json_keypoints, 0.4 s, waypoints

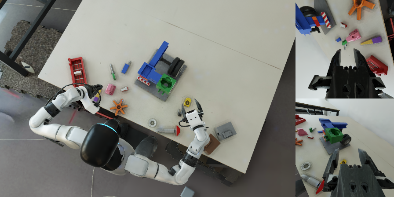R 341 -235 208, 75 61 -25, 66 -70 27, 57. L 251 194 110, 59 -34 -74, -60 43 -68, 36. Camera 27 -169 1398, 21 9 -97, 41 -91 0
{"right": {"points": [250.6, -308.6, 238.0, 315.4, -208.3, 197.8, 366.0, -261.9, 218.5]}, "left": {"points": [181.2, 235.5, 198.4, 234.7, 206.5, 91.2, 268.1, 182.3, 129.1]}}

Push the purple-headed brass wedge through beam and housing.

{"right": {"points": [245.4, -330.6, 245.7, 308.1, -224.0, 221.6, 358.9, -281.7, 221.2]}, "left": {"points": [147.6, 217.6, 176.2, 202.8, 227.8, 66.4, 220.6, 177.5, 85.3]}}
